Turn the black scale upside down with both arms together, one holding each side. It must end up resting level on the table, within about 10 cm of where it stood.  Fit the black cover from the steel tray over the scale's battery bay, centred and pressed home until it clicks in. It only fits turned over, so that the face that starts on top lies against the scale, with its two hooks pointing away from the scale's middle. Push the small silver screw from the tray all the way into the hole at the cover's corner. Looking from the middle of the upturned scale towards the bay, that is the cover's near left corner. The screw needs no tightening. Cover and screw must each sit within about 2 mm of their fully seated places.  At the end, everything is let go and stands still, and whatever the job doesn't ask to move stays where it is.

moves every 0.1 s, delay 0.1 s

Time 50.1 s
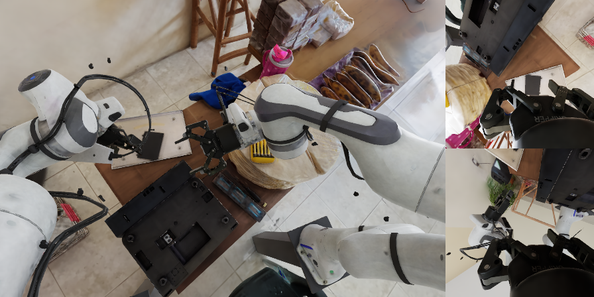C568 R484646296412534466546540421088e612562243 L444683311531595491406532512088e444569211

L505531547504500518500
L504526538502500515500
L506530538503500515500
L505534538504499515500
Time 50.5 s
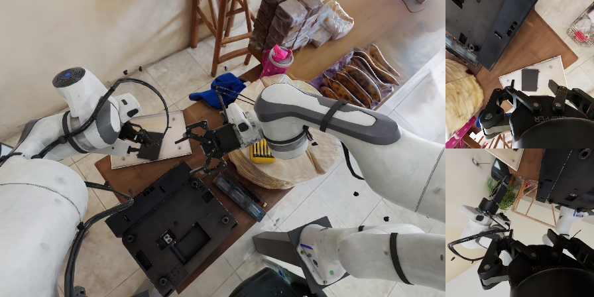C568 R484646296412534466546540421088e612562243 L446689320520598494403520513088e448573217

L505539540505499517500
L504532533504499514500
L505536531503500511500e510524529
L503539530503500509500e508527531
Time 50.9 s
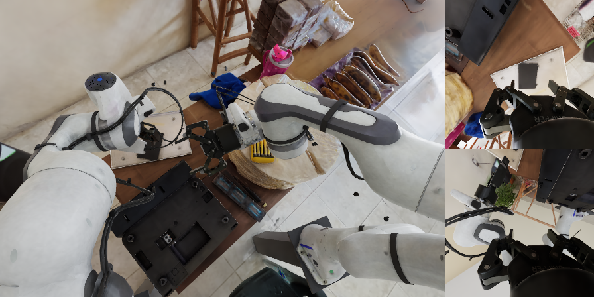C568 R484646296412534466546540421088e612562243 L449698327509600498401509513088e452578223

L502542530503500508500
L501535525502499507500
L500534522501499506500
L500531519501500504500
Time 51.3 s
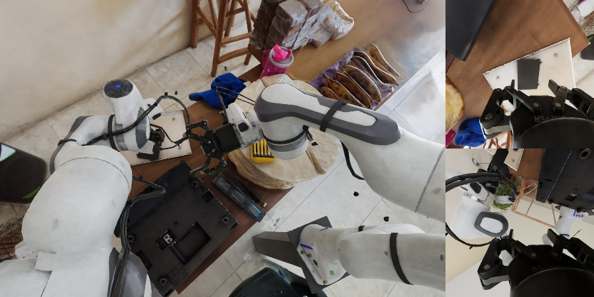C568 R484646296412534466546540421088e612562243 L450708332504600500401504513088e455583229

L500528517501500504500
L500526516501500503500
L500522515
L501519514
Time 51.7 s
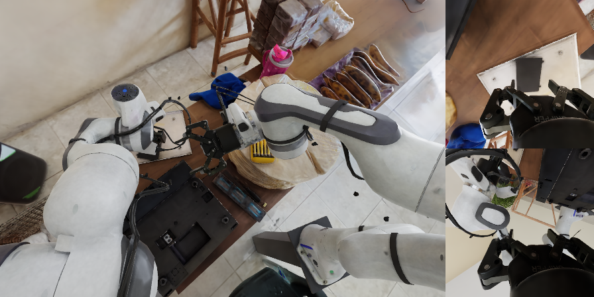C568 R484646296412534466546540421088e612562243 L450715334502600499401502513088e456587233

L501518514
L502517513
L502517513
L502518513
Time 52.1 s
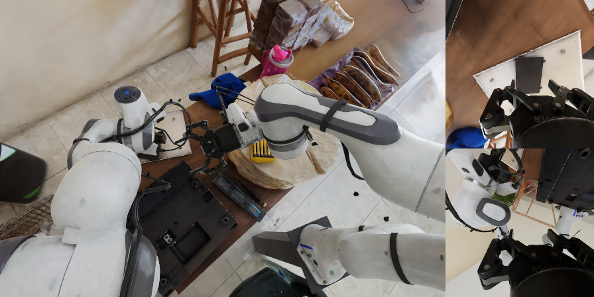C568 R484646296412534466546540421088e612562243 L450718334501600499401501514088e456589234

L502517513
L502514512
L502511512
L503509512
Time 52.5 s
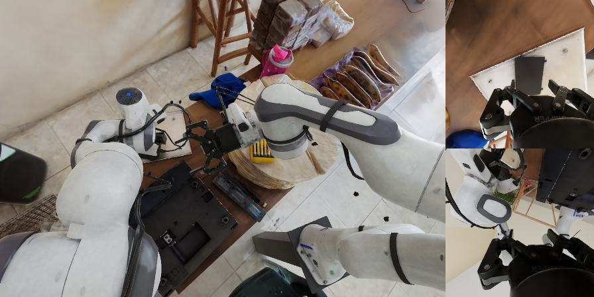C568 R484646296412534466546540421088e612562243 L450720335501600499401501514088e456590236

L503508511
L503508511
L501508509
L499506507
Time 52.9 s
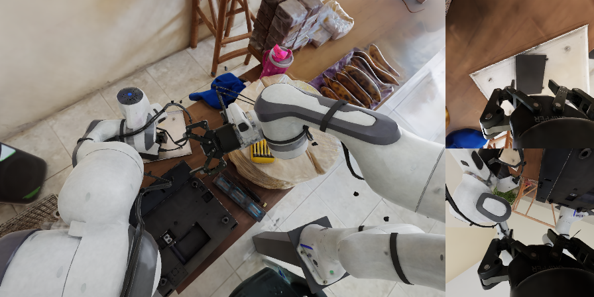C568 R484646296412534466546540421088e612562243 L451721336501600500401501513088e456591236

L498503504
hold
hold
L500498498
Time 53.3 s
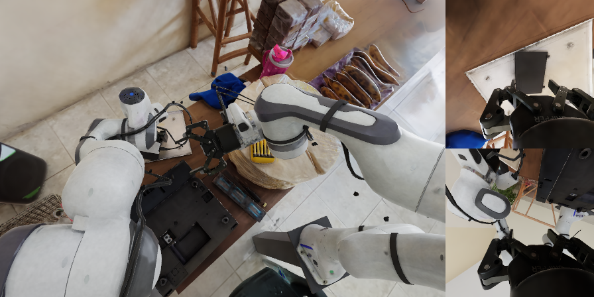C568 R484646296412534466546540421088e612562243 L451723338500600501401500513088e456593238

L500498497
L500498497
L500498497
L501498497
L501498497
L501498497
L501498497
L500503499
L499507500
L499510500
L498513500
L499515501
L499516502
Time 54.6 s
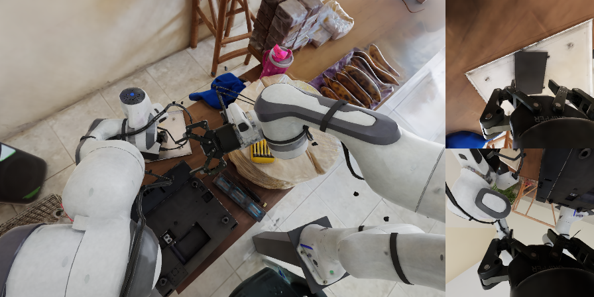C568 R484646296412534466546540421088e612562243 L451724338500600500401500513088e456593238

L499516503
L499515504
L498514504
L498513505
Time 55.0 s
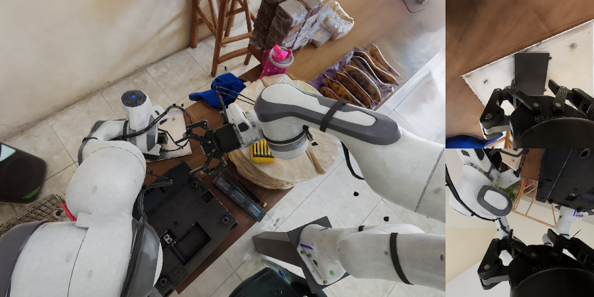C568 R484646296412534466546540421088e612562243 L451726337500600500401500513088e456594239

L499512505
L499512505
L499512505
L499512506
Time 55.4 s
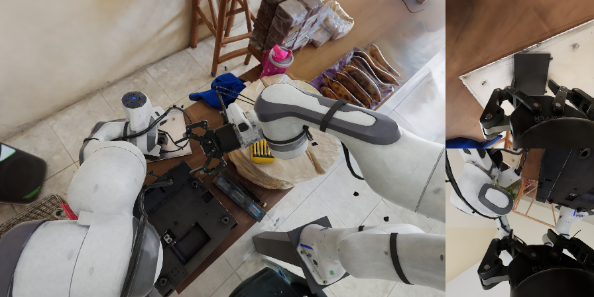C568 R484646296412534466546540421088e612562243 L450728337500600500401500513088e456595239

L499511506
L499509506
L500508506
L500507506
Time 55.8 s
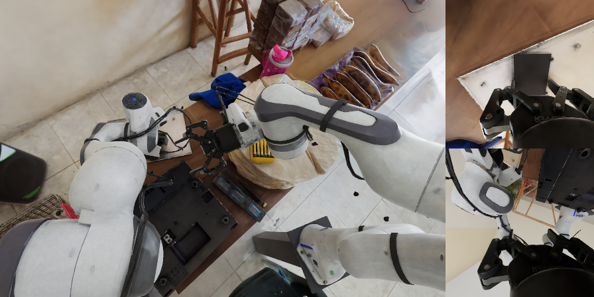C568 R484646296412534466546540421088e612562243 L450729337499600500401500513088e456596240

L500506506
L500505505
L501504504
L501504502
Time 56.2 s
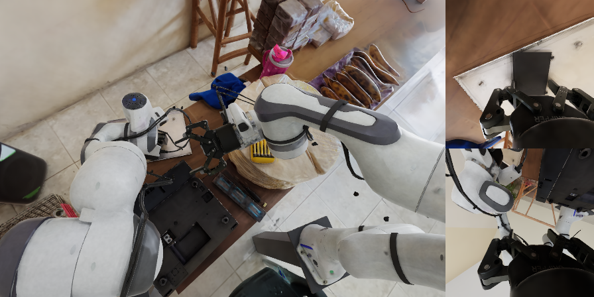C568 R484646296412534466546540421088e612562243 L450730338499600500401499513088e456597240

L501504501
L501504499
L501504499
L501504499
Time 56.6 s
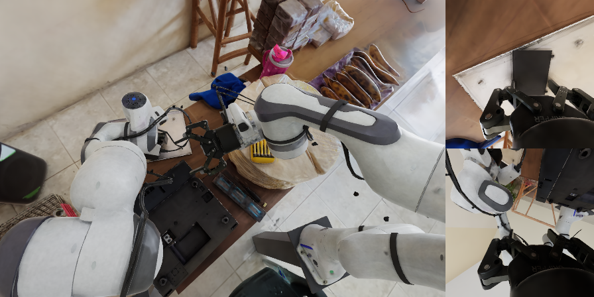C568 R484646296412534466546540421088e612562243 L450730339500600501401500512088e456597241

L501503499
L501503499
L501503499
L501503499
L501503499
L501499499
L501494498
L501494498
L501494498
L502494498
L501494498
L501494498500500500460
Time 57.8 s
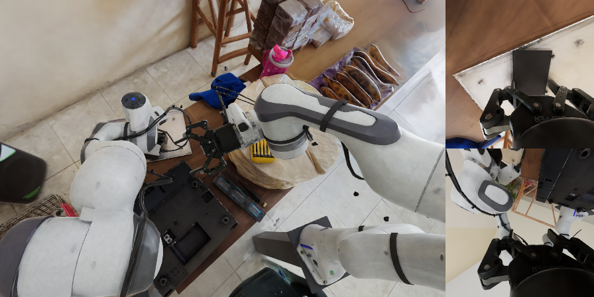C568 R484646296412534466546540421088e612562243 L450730339500600501401500512088e456597241

L501494498499500500460
L501494498499500500460
L499499496499500501460
L499499497500500501460
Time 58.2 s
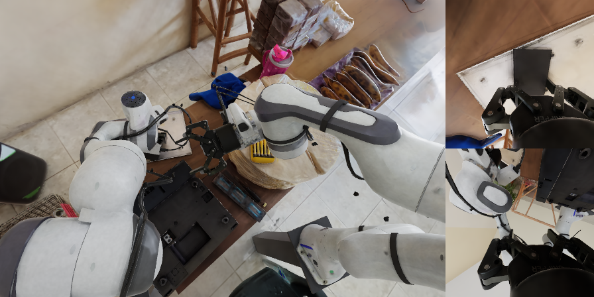C568 R484646296412534466546540421088e612562243 L451729339501600501401501513077e456597241

L499499497500500501460
L499499497
L498499497
L498499498
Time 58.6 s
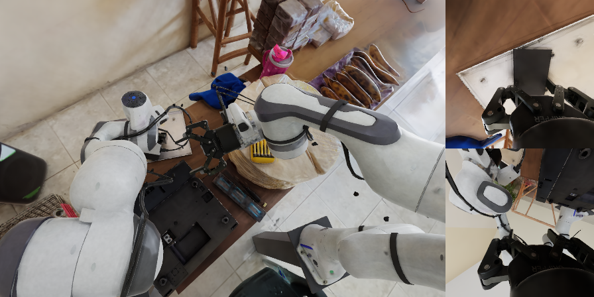C568 R484646296412534466546540421088e612562243 L451729339501600501401500513077e456597240

L498499498
L499491499
L499484499
L500471499
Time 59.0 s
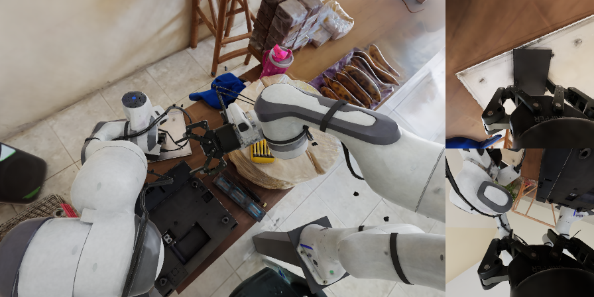C568 R484646296412534466546540421088e612562243 L450728338500600500401500513077e456596240

L500460498
L499452495496495494490
L498449492492491488490
L496449490489487483490
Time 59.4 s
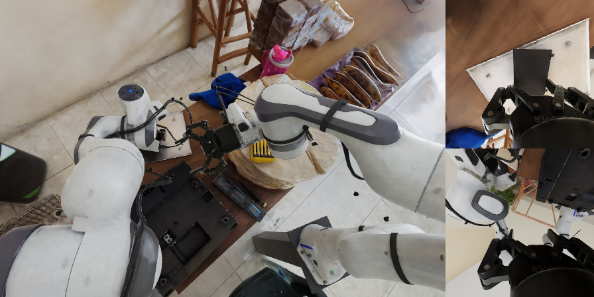C568 R484646296412534466546540421088e612562243 L451719338502600498401502511077e455592237

L494450493489485481490
L495454493489485479490
L497456492490486478490
L499458490490486478490
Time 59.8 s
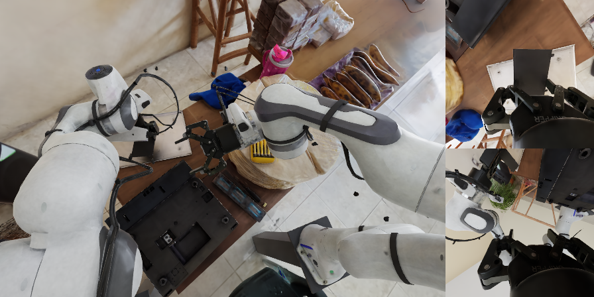C568 R484646296412534466546540421088e612562243 L448705333520597487402520495077e449588234

L499459488490486478490
L498459486490486478490
L498459484490486478490
L497460482490485478490
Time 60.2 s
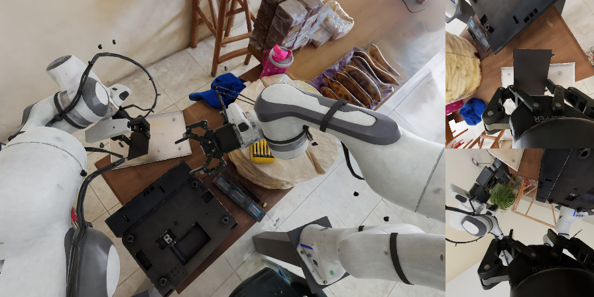C568 R484646296412534466546540421088e612562243 L446694327542588480410538479077e442586233

L497460481489485478490
L498461479489484479490
L498463478489484479490
L499465476489484479490
